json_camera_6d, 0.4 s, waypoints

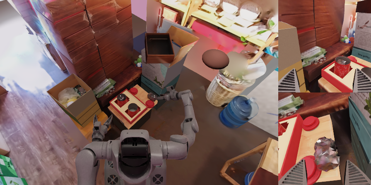R 196 43 1538, -63 7 77, 71 -33 62, 83. L -283 187 1211, 0 -58 82, 100 0 0, 119. Camera 1383, 1 -57 -82
{"right": {"position": [0.196, 0.043, 1.538], "rotation": [-0.298, -0.940, -0.165, 0.714, -0.334, 0.615], "gripper": 0.083}, "left": {"position": [-0.283, 0.187, 1.211], "rotation": [0.001, -0.816, -0.578, 1.000, 0.000, 0.000], "gripper": 0.119}}

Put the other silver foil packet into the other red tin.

{"right": {"position": [0.164, 0.061, 1.594], "rotation": [-0.299, -0.939, -0.170, 0.711, -0.338, 0.617], "gripper": 0.086}, "left": {"position": [-0.283, 0.187, 1.211], "rotation": [0.001, -0.816, -0.578, 1.000, 0.000, 0.000], "gripper": 0.119}}
